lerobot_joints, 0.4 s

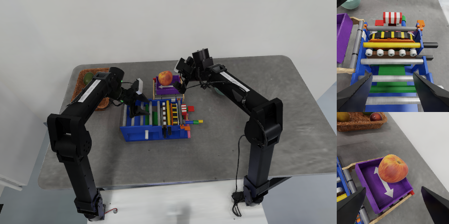R joints 20 110 99 -27 -19 -37, 502 -64 219, 57 52 -63, 80 -51 30, 87. L joints -15 111 97 -61 45 70, 375 85 172, -2 -71 -71, -100 2 1, 61. Camera -134 23 865, 57 -4 -82, -8 -100 -1
{"right_j1.pos": 19.9, "right_j2.pos": 110.3, "right_j3.pos": 99.0, "right_j4.pos": -27.5, "right_j5.pos": -19.1, "right_j6.pos": -36.8, "right_grip.pos": 100, "left_j1.pos": -14.8, "left_j2.pos": 110.7, "left_j3.pos": 96.9, "left_j4.pos": -61.0, "left_j5.pos": 44.9, "left_j6.pos": 70.4, "left_grip.pos": 71}

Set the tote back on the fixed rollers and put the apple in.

{"right_j1.pos": 20.0, "right_j2.pos": 111.8, "right_j3.pos": 93.9, "right_j4.pos": -16.3, "right_j5.pos": -20.8, "right_j6.pos": -23.1, "right_grip.pos": 100, "left_j1.pos": -14.8, "left_j2.pos": 110.7, "left_j3.pos": 96.9, "left_j4.pos": -61.0, "left_j5.pos": 44.9, "left_j6.pos": 70.4, "left_grip.pos": 69}
